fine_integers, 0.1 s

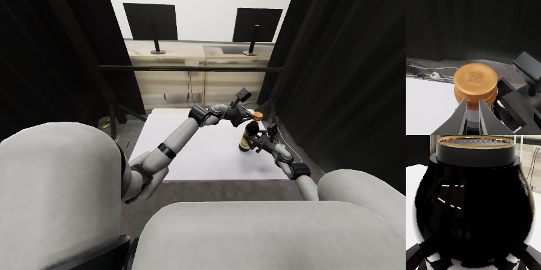R 517 -201 111, 76 65 -6, 65 -76 0, 60. L 513 -173 227, 17 -95 -27, -98 -18 0, 10. Base. Camera 68 55 572, 69 -3 -72, -2 -100 3
51678,-20123,11141,-18732,-6911,-17562,6011,51267,-17315,22690,15606,-12947,11798,989,0,0,0

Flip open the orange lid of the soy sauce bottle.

51494,-20043,10924,-18766,-7017,-17502,1974,51180,-18041,24041,15491,-12935,11847,918,-3,-13,-2
